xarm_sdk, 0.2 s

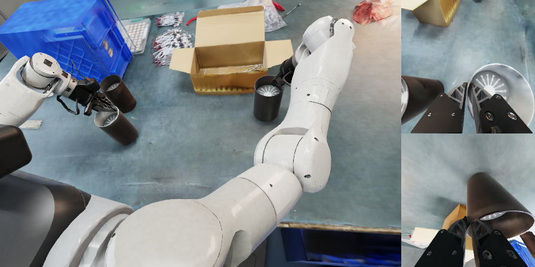R 601 -328 151, 34 33 -88, -71 70 -1, 5. L 429 278 145, 14 -43 -89, -94 -33 1, 4. Camera 26 -281 730, 48 26 -84, 22 -96 -18
right.set_servo_cartesian([601.5, -327.9, 150.8, -179.7, 28.3, -134.4])
right.set_gripper_position(55)
left.set_servo_cartesian([429.1, 277.6, 144.9, 179.6, -26.7, -70.6])
left.set_gripper_position(44)

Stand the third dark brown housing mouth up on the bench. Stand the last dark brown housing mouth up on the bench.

right.set_servo_cartesian([600.5, -326.8, 139.1, -180.0, 28.2, -134.6])
right.set_gripper_position(0)
left.set_servo_cartesian([430.5, 276.0, 131.0, 179.2, -24.8, -70.4])
left.set_gripper_position(0)
